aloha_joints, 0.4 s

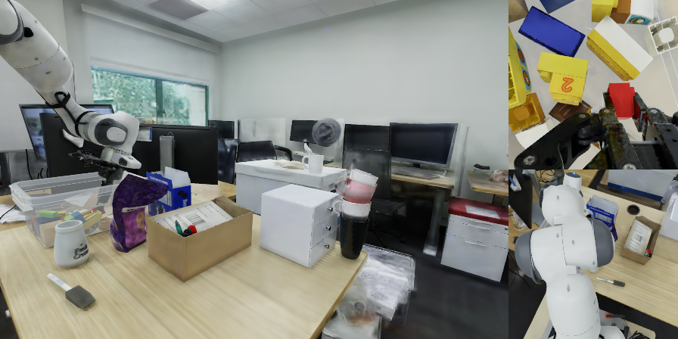R joints 28 33 -1 -101 17 120 39, 513 321 44, -31 12 -94, 37 93 0, 24. Camera 138 -597 360, 81 56 -19, 57 -82 3
[0.481, 0.573, -0.013, -1.759, 0.298, 2.092, 0.681, 0.26]

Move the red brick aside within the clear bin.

[0.482, 0.589, -0.011, -1.746, 0.324, 2.089, 0.702, 0.00]
